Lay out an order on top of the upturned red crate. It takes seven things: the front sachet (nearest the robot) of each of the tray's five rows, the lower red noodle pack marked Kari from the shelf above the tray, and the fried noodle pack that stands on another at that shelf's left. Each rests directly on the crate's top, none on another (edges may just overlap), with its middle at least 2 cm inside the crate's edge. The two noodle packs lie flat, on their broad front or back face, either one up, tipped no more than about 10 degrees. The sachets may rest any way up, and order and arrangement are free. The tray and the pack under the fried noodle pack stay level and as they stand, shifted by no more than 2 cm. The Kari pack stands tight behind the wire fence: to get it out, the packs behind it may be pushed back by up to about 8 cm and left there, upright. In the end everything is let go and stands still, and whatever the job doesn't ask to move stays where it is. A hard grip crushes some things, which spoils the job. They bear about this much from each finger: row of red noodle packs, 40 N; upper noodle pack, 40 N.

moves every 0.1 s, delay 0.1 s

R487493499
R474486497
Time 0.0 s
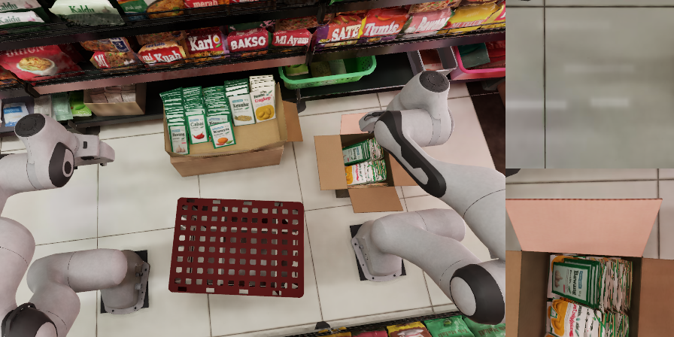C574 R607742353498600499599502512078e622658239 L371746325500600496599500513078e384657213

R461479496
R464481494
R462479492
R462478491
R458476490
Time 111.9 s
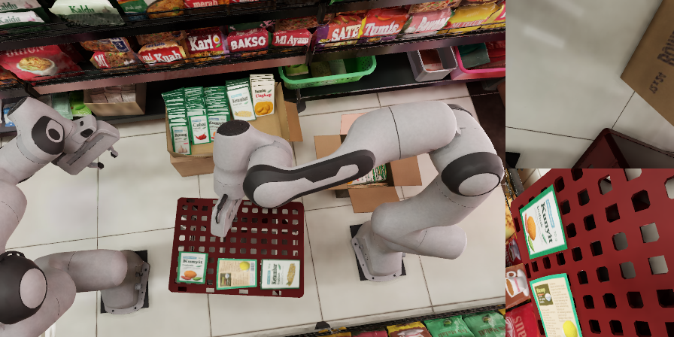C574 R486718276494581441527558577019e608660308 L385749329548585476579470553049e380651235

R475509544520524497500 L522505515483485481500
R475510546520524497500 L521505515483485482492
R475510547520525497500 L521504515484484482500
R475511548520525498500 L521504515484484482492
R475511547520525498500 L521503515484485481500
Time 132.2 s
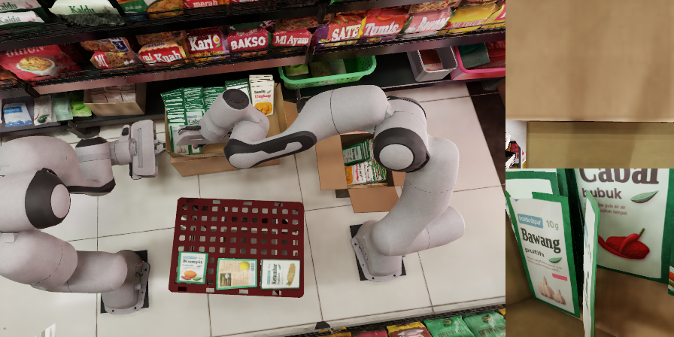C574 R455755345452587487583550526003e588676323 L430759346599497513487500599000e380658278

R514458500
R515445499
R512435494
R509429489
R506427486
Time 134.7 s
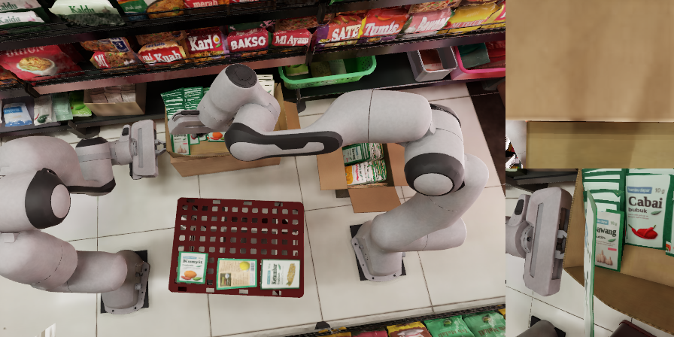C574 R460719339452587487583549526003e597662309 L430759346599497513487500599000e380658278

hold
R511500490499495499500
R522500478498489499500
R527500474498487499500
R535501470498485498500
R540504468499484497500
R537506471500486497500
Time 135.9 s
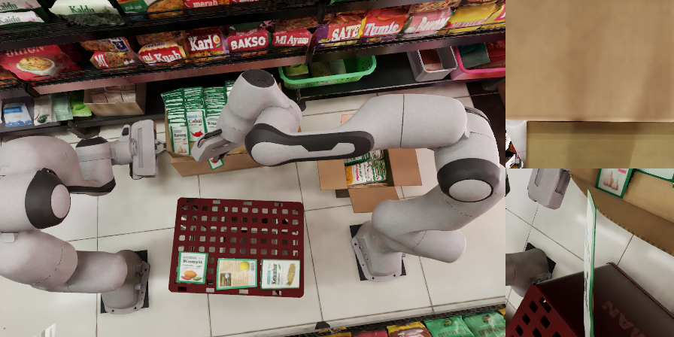C574 R477716320463586466570550551003e611658305 L430759346599497513487500599000e380658278

R534507469496484499500
R536505468495483500500
R539505467495482500500
R537505470495483499500
R539504469496483499500
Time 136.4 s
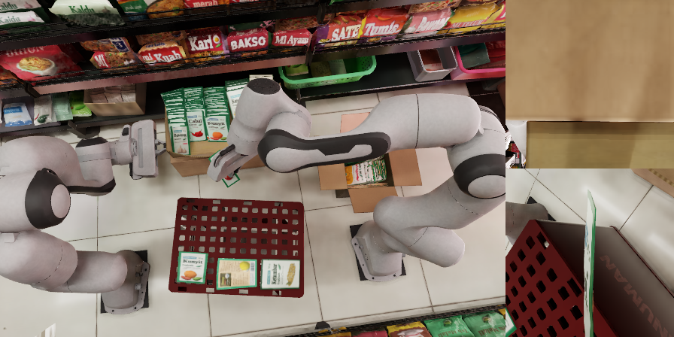C574 R488716308473585455559551562003e618659307 L430759346599497513487500599000e380658278

R540504468496482499500
R537505471497484500500
R538505469497483500500
R540506468497482499500
R538506471498484499500
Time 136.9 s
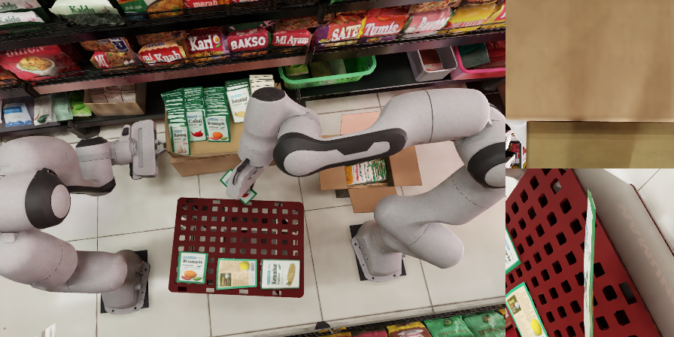C574 R499716297485582445545555570003e625662313 L430759346599497513487500599000e380658278

R539506471498483499500
R540506470498482499500
R538506473499484499500
R539506471499483500500
R540507470498483500500
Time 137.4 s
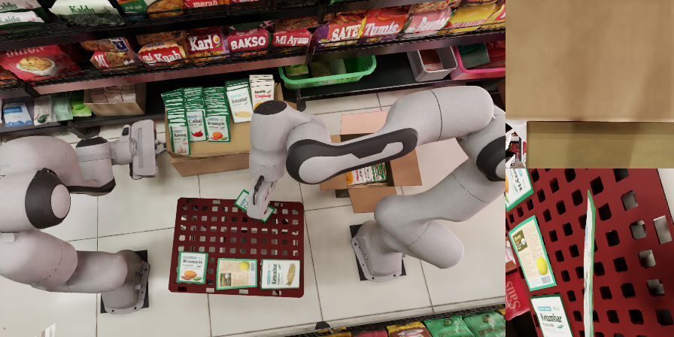C574 R510715285499580440530558576003e630665317 L430759346599497513487500599000e380658278

R537507473499484500500
R538508472498484499500
R540508470498483499500
R536508472499484499500
R531515473499486500500
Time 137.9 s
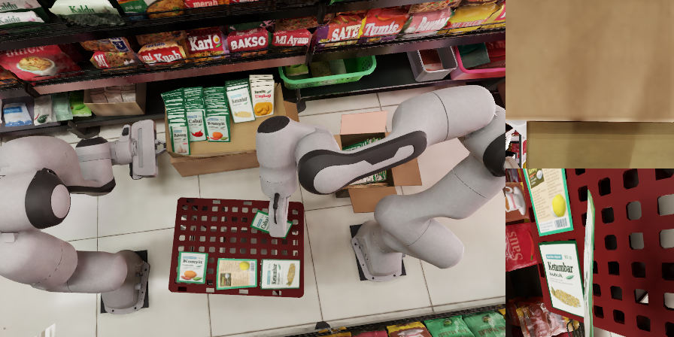C574 R522715274513577438514561578003e634668320 L430759346599497513487500599000e380658278

R525521476499489500500
R522525479499491500500
R517522484500493500500
R512522489500496500500
R507521492
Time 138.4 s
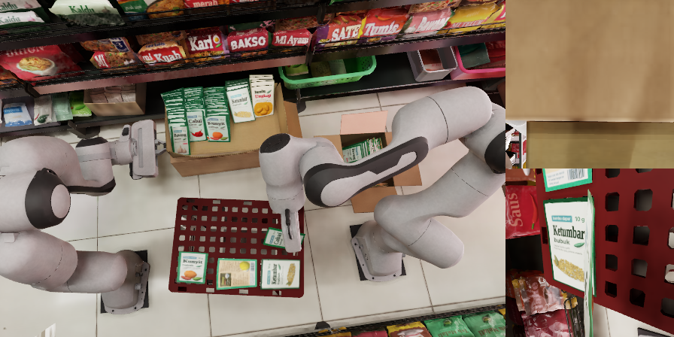C574 R529719267522575438504563578003e635670322 L430759346599497513487500599000e380658278

R504521495
R502520496
R502520496
R502520496
R502520496
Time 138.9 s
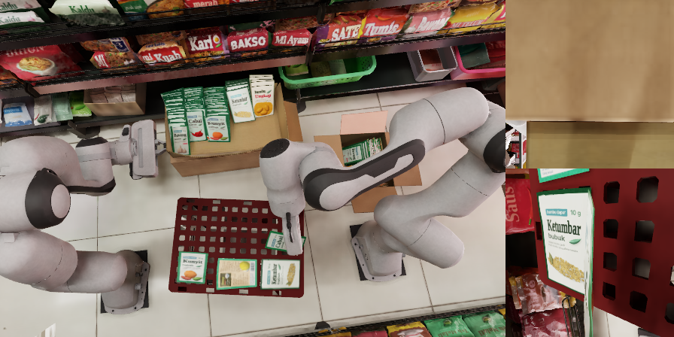C574 R530723266523575438503563577003e634671322 L430759346599497513487500599000e380658278

R501519496
R501516497
R501513498
R501511499
R501511499
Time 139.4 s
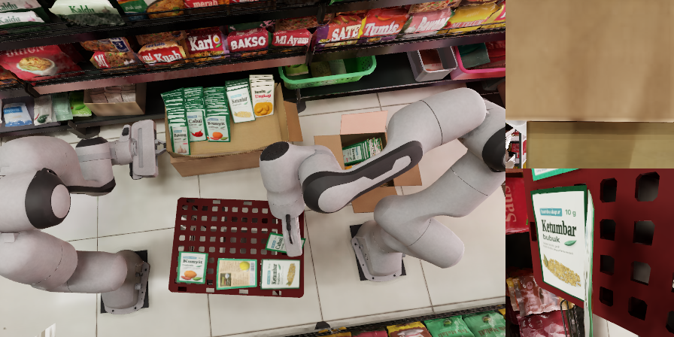C574 R530726265523575438503564577003e634671323 L430759346599497513487500599000e380658278

R502509499
R502506498
R501502499
hold
R500498501
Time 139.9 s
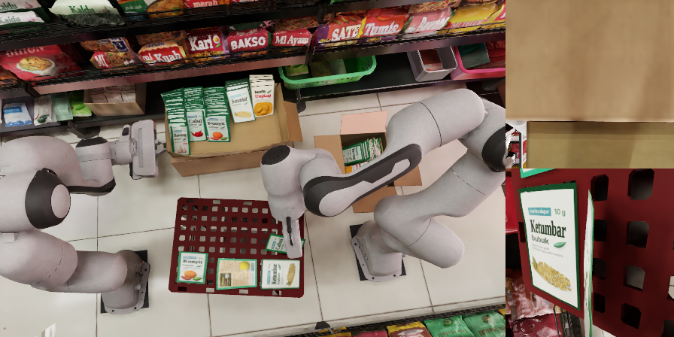C574 R530729264522576439502562578003e634671323 L430759346599497513487500599000e380658278

R500498501
hold
hold
R500500500501501499514
R500500500501501499511
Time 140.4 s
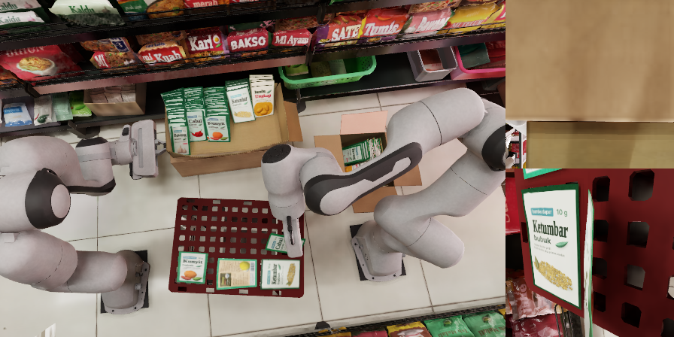C574 R530728265522576438502563578005e635672324 L430759346599497513487500599000e380658278

R500500500501501499507
hold
hold
hold
hold
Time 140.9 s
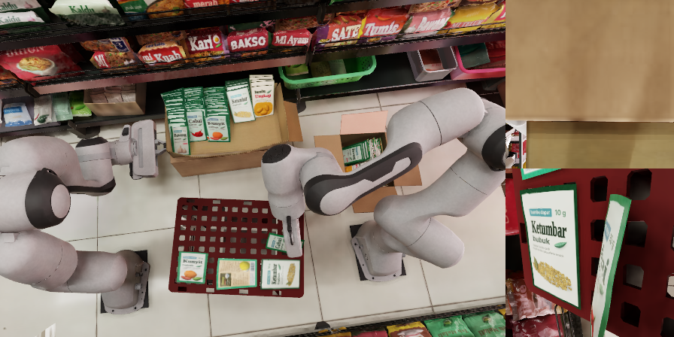C574 R530728265522576439503562578012e635672324 L430759346599497513487500599000e380658278

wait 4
R501499510500500500506
R501499521500500500506
R502488531500500500506
R503476538
R491466544501505501500
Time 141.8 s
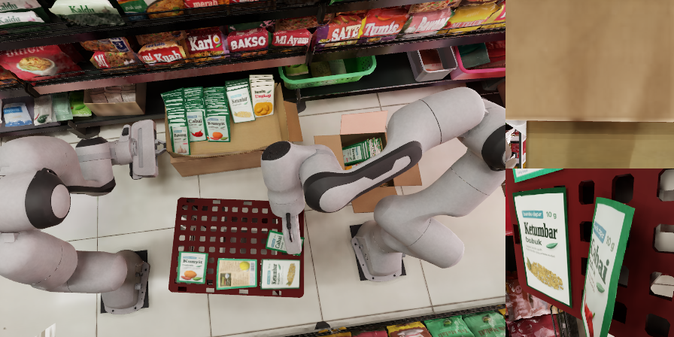C574 R530728268522577440504561579018e635672324 L430759346599497513487500599000e380658278

R480463547502511502500
R470474545504516502500
R466487542506518501500
R469499534506516500500
R465506533508517500500
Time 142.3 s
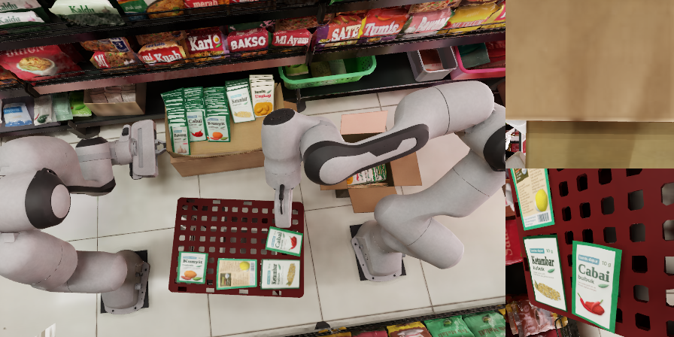C574 R522717283510578439514560579018e636672323 L430759346599497513487500599000e380658278

R462509533509518500500
R463508531509517499500
R462508533509518499500
R460507535510519500500
R463506533509517500500
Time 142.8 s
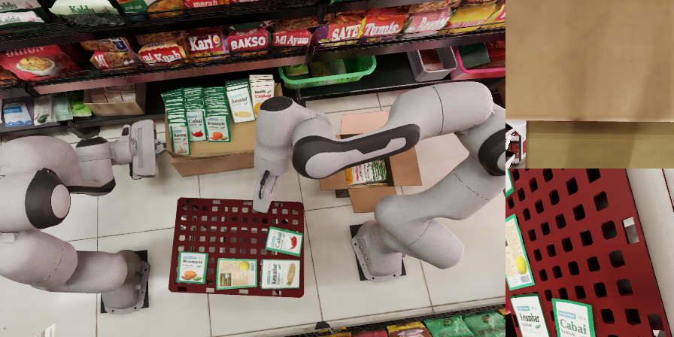C574 R510719293495582443531555578018e633668320 L430759346599497513487500599000e380658278

R462506534509518500500
R460506534509518500500
R462506531508517500500
R461507532508517499500
R459509533508519499500
